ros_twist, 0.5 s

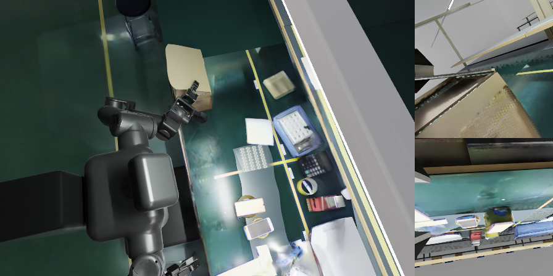R 96 -307 82, 91 24 -34, 37 -9 93, 58. L 270 483 251, 51 82 -24, -55 9 -83, 0. Camera 197 -114 1213, 7 31 -95, 98 -22 0

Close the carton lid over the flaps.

right_twist: {linear: {x: 0.000, y: 0.000, z: 0.000}, angular: {x: 0.00, y: 0.00, z: 0.00}}
right_gripper: {position: 0.059}
left_twist: {linear: {x: -0.070, y: 0.006, z: -0.034}, angular: {x: -0.01, y: -0.01, z: -0.02}}
left_gripper: {position: 0.000}
